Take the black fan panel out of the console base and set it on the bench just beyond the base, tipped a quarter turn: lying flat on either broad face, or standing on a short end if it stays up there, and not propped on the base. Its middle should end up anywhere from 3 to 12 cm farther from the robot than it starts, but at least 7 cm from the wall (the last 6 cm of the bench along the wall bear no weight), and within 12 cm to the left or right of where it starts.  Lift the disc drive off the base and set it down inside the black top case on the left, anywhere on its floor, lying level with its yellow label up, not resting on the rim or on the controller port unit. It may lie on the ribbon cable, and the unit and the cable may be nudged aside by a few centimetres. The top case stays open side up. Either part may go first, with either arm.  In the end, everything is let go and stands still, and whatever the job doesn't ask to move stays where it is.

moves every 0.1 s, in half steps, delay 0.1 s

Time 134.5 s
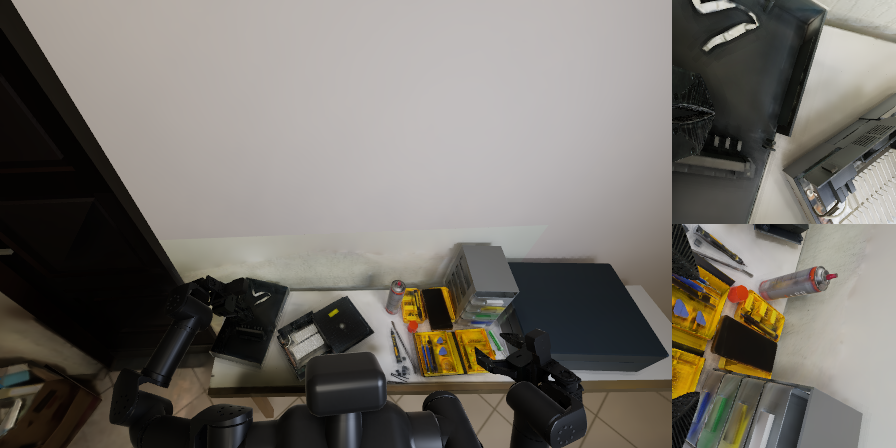C548 R611740348466558574591501541095e602751251 L424780382545589503506500400000e383726295

L492502471
L492502471e480474472
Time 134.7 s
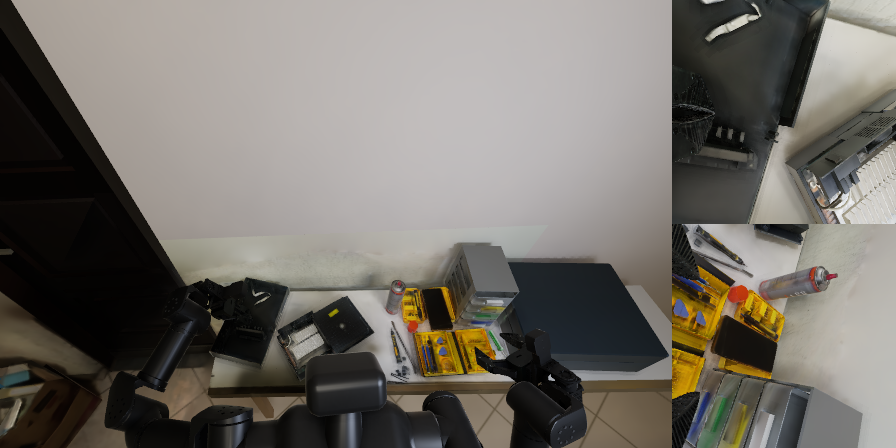C548 R611740348466558574591501541095e602751251 L424781379545589503506500400000e381724293

L492502471e480470472
L492502469
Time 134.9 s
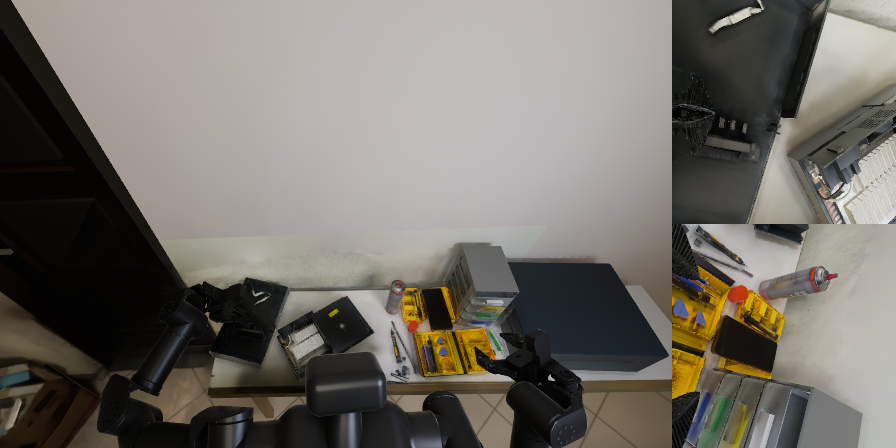C548 R611740348466558574591501541095e602751251 L423780377545589503507500400000e380722290

L494504469
L500480488500500498500
